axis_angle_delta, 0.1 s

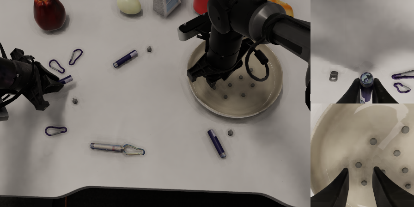R 359 -98 45, -3 -1 -100, 56 -83 0, 25. L 329 250 34, 30 -43 -85, 83 56 1, 11. Camera -9 -8 715, 41 5 -91, 7 -100 -2

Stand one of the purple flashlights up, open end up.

right position: 0.0 0.0 0.0; gripper: 2.5
left position: -0.5 0.1 -0.6; rotation: -0.37 0.88 0.31 1.3; gripper: 0.0
